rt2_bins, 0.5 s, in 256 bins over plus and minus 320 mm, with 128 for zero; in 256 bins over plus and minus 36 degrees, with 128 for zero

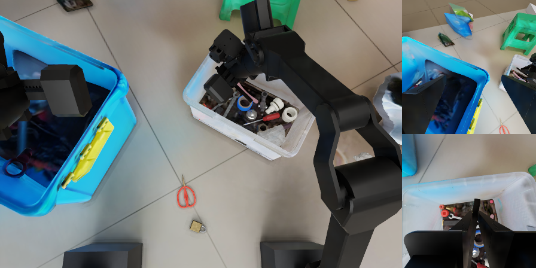R 497 -62 168, 33 37 -87, 77 -63 2, 7. L 350 235 426, 77 1 -64, 1 -100 0, 86. Camera 155 -2 761, 28 0 -96, -1 -100 0

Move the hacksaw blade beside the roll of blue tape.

0 129 120 125 122 136 75 255 128 128 128 128 128 128 0
